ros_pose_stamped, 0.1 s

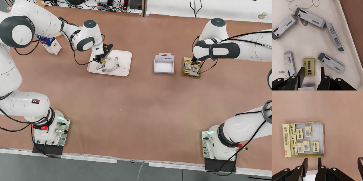R 451 -349 144, 0 0 -100, -99 10 0, 26. L 477 289 33, -1 1 -100, -92 39 1, 36. Camera -210 -8 1085, 41 2 -91, 9 -100 2
right_pose: {position: {x: 0.4514, y: -0.3489, z: 0.1444}, orientation: {x: -0.671, y: 0.742, z: 0.000, w: 0.002}}
right_gripper: {position: 0.0256}
left_pose: {position: {x: 0.4768, y: 0.2887, z: 0.0331}, orientation: {x: 0.550, y: -0.835, z: -0.005, w: 0.003}}
left_gripper: {position: 0.0362}

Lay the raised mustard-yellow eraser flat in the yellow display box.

right_pose: {position: {x: 0.4514, y: -0.3490, z: 0.1445}, orientation: {x: -0.671, y: 0.741, z: 0.000, w: 0.002}}
right_gripper: {position: 0.0260}
left_pose: {position: {x: 0.4836, y: 0.2847, z: 0.0209}, orientation: {x: 0.550, y: -0.835, z: -0.001, w: 0.001}}
left_gripper: {position: 0.0363}
